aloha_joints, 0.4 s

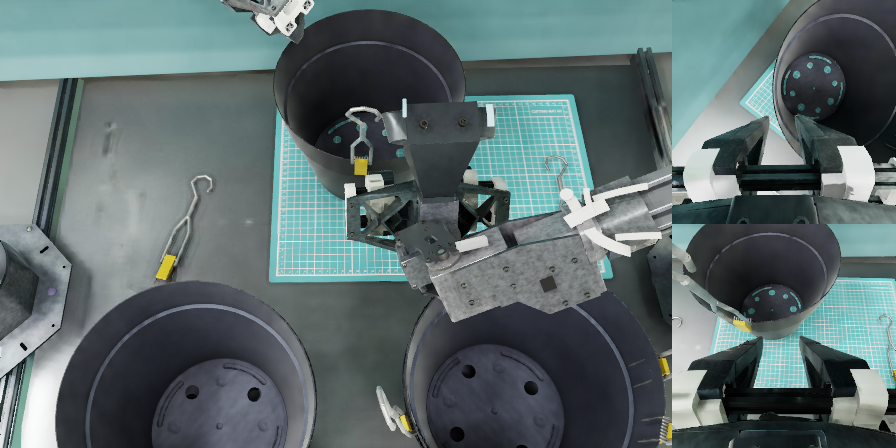R joints 14 14 5 -52 86 114, 61 -55 201, 80 6 -60, 5 -100 -3, 38. L joints 40 8 1 -11 59 -1, 278 84 201, 10 -39 -91, -73 -65 21, 27. Camera -275 16 767, 45 1 -89, -1 -100 -2
[0.699, 0.147, 0.024, -0.195, 1.029, -0.017, 0.48, 0.247, 0.247, 0.091, -0.907, 1.504, 1.989, 0.68]

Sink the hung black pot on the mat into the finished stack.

[0.634, -0.011, 0.178, -0.208, 1.040, 0.004, 0.50, 0.150, 0.056, 0.267, -0.836, 1.316, 1.885, 0.68]
